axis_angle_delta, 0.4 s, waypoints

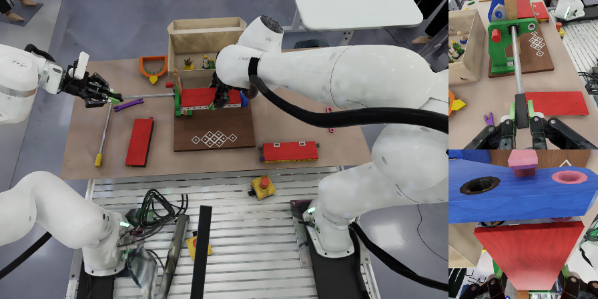R 370 -5 176, 1 49 -87, -100 0 -2, 73. L 395 329 175, -2 -77 -64, -100 3 0, 17. Camera -193 -21 939, 43 -2 -90, -7 -100 -1

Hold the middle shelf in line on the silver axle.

right position: 0.0 0.0 0.0; gripper: 3.3
left position: 0.0 -8.2 0.0; rotation: -0.44 -0.26 0.86 0.4; gripper: 0.0
